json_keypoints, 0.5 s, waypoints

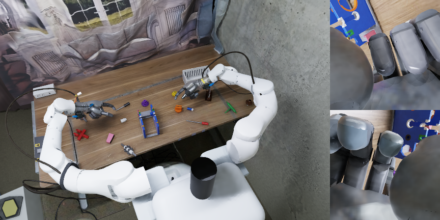R 507 -195 166, -59 75 -31, -57 -12 81, 95, tips -64 -112 231, -66 -225 230, -8 -128 156, 13 -124 144, 20 -139 139. L 525 232 196, -62 -55 -56, 74 -20 -64, 95, tips -70 122 226, -71 233 221, -16 144 139, 0 148 130, 17 150 127. Camera -195 170 1238, 52 -19 -83, -34 -94 0
{"right": {"points": [578.0, -284.8, 203.0, 540.4, -188.1, 119.7, 474.3, -202.0, 212.8], "thumb": [-64.0, -112.3, 230.8], "index": [-65.6, -224.7, 229.8], "middle": [-8.1, -128.0, 156.0], "ring": [12.7, -124.2, 144.1], "little": [20.2, -139.3, 139.1]}, "left": {"points": [600.4, 297.7, 263.1, 568.2, 220.8, 159.4, 482.6, 243.7, 232.7], "thumb": [-70.3, 121.6, 225.8], "index": [-70.9, 232.7, 220.9], "middle": [-16.4, 143.7, 138.7], "ring": [0.4, 147.9, 129.8], "little": [17.3, 150.3, 126.6]}}

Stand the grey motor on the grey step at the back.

{"right": {"points": [616.9, -206.4, 240.6, 567.1, -131.7, 142.4, 498.1, -146.9, 233.1]}, "left": {"points": [625.1, 200.0, 280.6, 577.4, 142.2, 170.6, 500.2, 163.2, 253.2]}}
